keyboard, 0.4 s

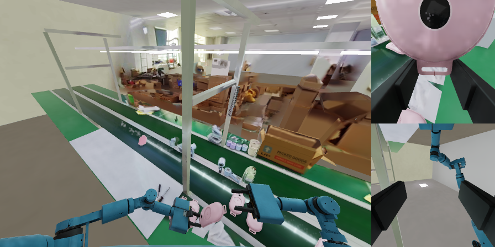R 225 561 315, -99 4 13, -13 5 -99, 65. L 80 795 332, 92 37 -9, -11 2 -99, 38. Base. Camera 949, 0 50 87, 100 -1 0

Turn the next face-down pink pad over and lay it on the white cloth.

L> a5 f14 s7 q2 j10 x38
